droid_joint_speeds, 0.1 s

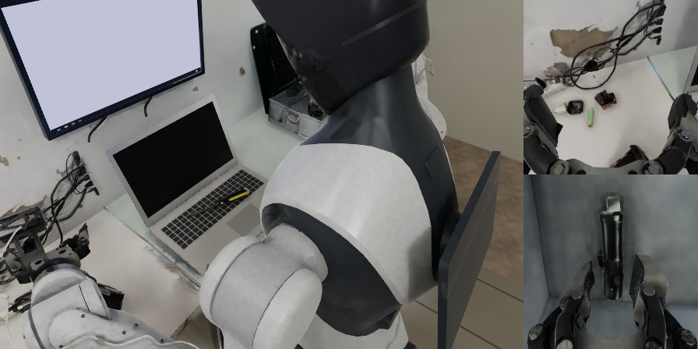R joints 37 -28 -71 -56 18 -27 44, 438 -631 33, 24 -3 -97, 17 -98 7, 41. L joints 83 -84 -122 -127 52 -31 -64, 459 346 221, 93 -24 -28, -26 -97 -2, 120. Camera -137 415 786, 46 -58 -67, -78 -62 0

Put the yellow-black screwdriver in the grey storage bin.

[0.65, 0.13, -0.09, -0.26, -0.12, 0.06, 0.42, 0.65, 0.00, 0.00, 0.00, 0.00, 0.00, 0.00, 0.00, 0.00]
